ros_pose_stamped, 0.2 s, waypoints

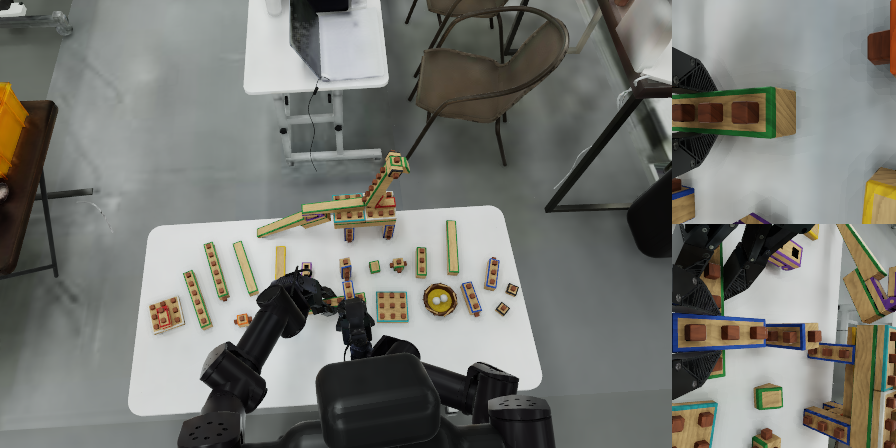R 441 -18 62, 77 4 -64, 7 -100 3, 31. L 456 34 19, 4 -50 -87, 100 9 -1, 31. Camera 7 38 1464, 45 -2 -89, -7 -100 -1
right_pose: {position: {x: 0.4414, y: -0.0181, z: 0.0622}, orientation: {x: -0.905, y: -0.039, z: -0.423, w: 0.002}}
right_gripper: {position: 0.0315}
left_pose: {position: {x: 0.4560, y: 0.0338, z: 0.0192}, orientation: {x: 0.652, y: 0.712, z: -0.177, w: 0.189}}
left_gripper: {position: 0.0313}

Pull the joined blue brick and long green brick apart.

right_pose: {position: {x: 0.4444, y: -0.0212, z: 0.0632}, orientation: {x: -0.899, y: -0.059, z: -0.434, w: -0.008}}
right_gripper: {position: 0.0000}
left_pose: {position: {x: 0.4462, y: 0.0390, z: 0.0104}, orientation: {x: 0.651, y: 0.717, z: -0.178, w: 0.177}}
left_gripper: {position: 0.0000}
